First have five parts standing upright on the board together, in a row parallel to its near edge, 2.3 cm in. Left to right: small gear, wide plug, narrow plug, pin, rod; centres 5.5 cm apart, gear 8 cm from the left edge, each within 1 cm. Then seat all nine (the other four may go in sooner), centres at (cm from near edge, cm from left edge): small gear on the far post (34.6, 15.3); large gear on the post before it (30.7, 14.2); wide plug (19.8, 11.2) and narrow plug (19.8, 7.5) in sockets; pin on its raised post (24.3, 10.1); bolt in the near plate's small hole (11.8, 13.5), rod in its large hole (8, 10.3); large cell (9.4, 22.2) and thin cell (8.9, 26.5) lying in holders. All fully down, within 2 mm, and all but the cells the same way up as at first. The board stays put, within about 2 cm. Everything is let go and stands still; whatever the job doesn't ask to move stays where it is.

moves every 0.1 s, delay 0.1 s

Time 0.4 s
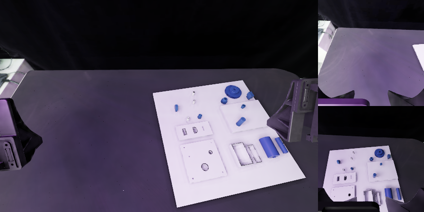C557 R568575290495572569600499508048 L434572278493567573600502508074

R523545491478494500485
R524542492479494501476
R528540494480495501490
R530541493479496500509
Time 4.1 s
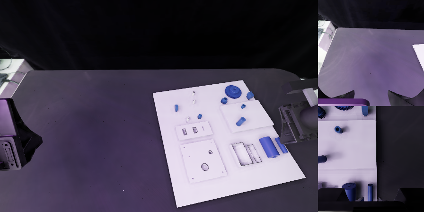C557 R598616293496598522599501516032 L434572278493567573600502508074

R500500497
R500499498
R500499498
R500499498
R500499498
R500499498
hold
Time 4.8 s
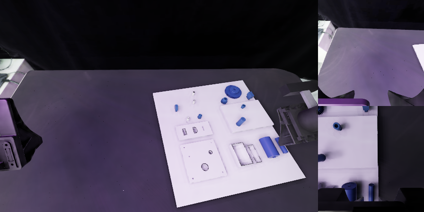C557 R598617292495598521599501516032 L434572278493567573600502508074

R501498500
R501497500
R501497500
R502501500501501501500
R503504499501502503500
R503507500501502503500
R502509500501502502500
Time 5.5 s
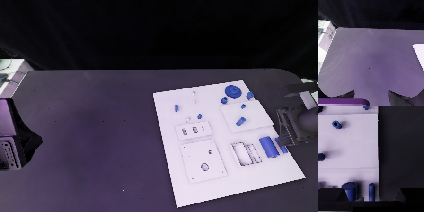C557 R597617291495598520599502516032 L434572278493567573600502508074

R503510501
R503511500
R506508500500502501500
R509505499500502499500
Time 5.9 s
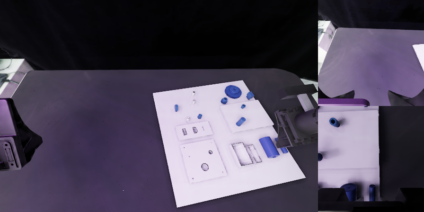C557 R597620291495598520599502516032 L434572278493567573600502508074

R506503501
R502502502500500499500
R499502502
R500502502
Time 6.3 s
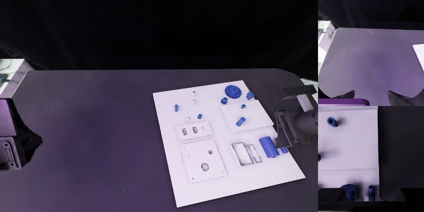C557 R598620291495598520599501515032 L434572278493567573600502508074

R501502501
R501502501
R501502501
R501502501
R501502501
R501502501
R501501501
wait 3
R500500501501499500469
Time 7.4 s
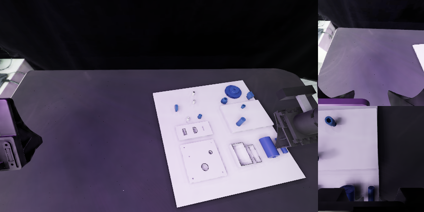C557 R598621291496598520599501515032 L434572278493567573600502508074

R500500501501499500469
R500500500500499500482
R500500499500499500490
R500500499500499500490
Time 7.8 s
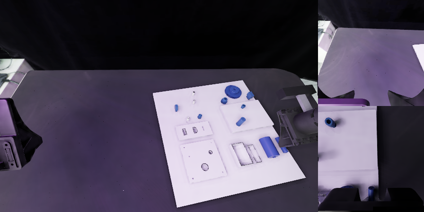C557 R598621292496598521599501515011 L434572278493567573600502508074

R500500499500499500490
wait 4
R500480501502499499490
R501460502505500498490
R495450500506500498490
R490440499506499498490
R478444494505499499490
R467454487
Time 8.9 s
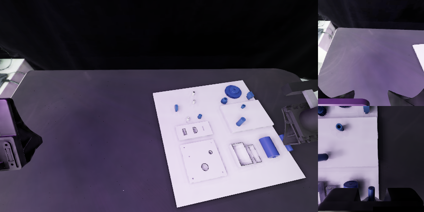C557 R596611292497597525599499517011 L434572278493567573600502508074

R462466480500500502490
R458476480500501502490
R456484481501502502490
R460488485502502501490
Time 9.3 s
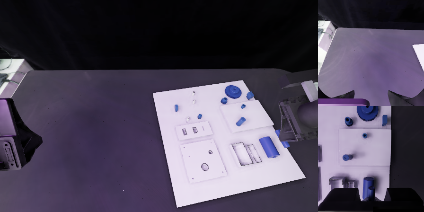C557 R583604289496596527598499520011 L434572278493567573600502508074

R468497489503502501490
R478503495505503500490
R486506499505504500490
R493506502504504500490
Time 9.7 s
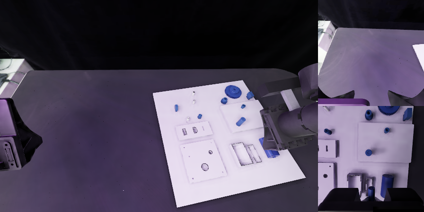C557 R574608285494597524598500521011 L434572278493567573600502508074

R497503506504503500490
R499503506503502500490
R499504504
R499506502500502500490
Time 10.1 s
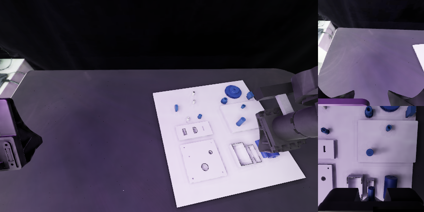C557 R574610286495596527598500520011 L434572278493567573600502508074

R499508501
R499509501498502500490
R499510500
R499508500
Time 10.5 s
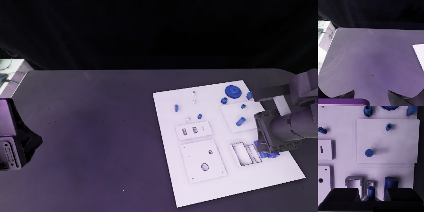C557 R574613286495597525598500519011 L434572278493567573600502508074

R498504500
R498502501
R498501501
hold
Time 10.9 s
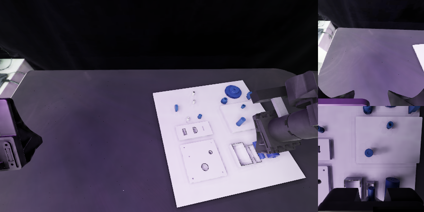C557 R574614286495597525598500519011 L434572278493567573600502508074

hold
hold
hold
R499494500502499500490
R500487501505497499490
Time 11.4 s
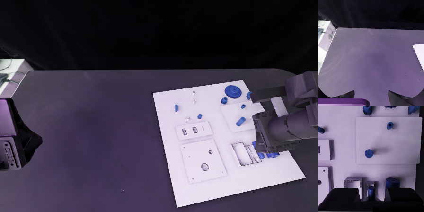C557 R573614286495597525598500518011 L434572278493567573600502508074

R501487500505497499490
R501488501506497499490
R500488502506497499490
R501490503506497499490
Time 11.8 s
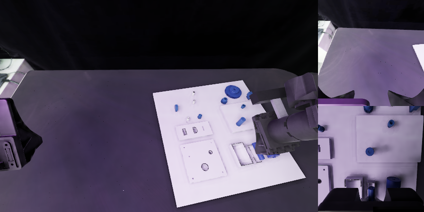C557 R573614285495597525598500518011 L434572278493567573600502508074

R500492503504498499490
R500495502503498500490
R500496502502499500490
R500499501501500500490
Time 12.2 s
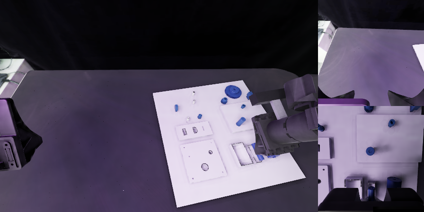C557 R573615285495596526598500519011 L434572278493567573600502508074

R500502501499500500490
R500502500
hold
hold
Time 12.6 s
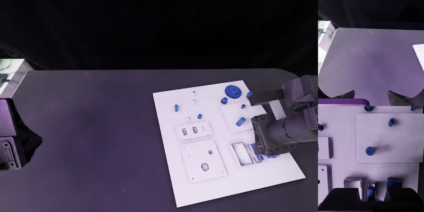C557 R573616285495597525598500519011 L434572278493567573600502508074

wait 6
R500502500499500501490
R500504500
R500507499497500501490
R500508498497500501490
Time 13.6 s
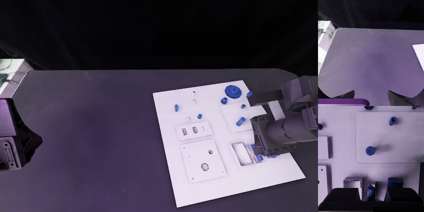C557 R573617284495597524598500519011 L434572278493567573600502508074

R500507500
R500504501
R500503502
R500503502
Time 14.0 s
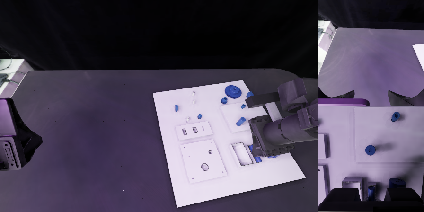C557 R573618284495597522598501519011 L434572278493567573600502508074

R500503502
R500503502
R500503502
R500503502
R500502502
R500502502
R500502502
R500502502
R500502502
R500502502
R500502502
R500502502
R500502502
R500502502
R500502502
R500502502
R500501502
hold
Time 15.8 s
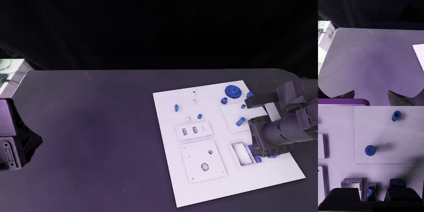C557 R573619284495598521598501519011 L434572278493567574600502508074

hold
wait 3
R500483502503500499490
R501468504505500499490
R504461504506501499490
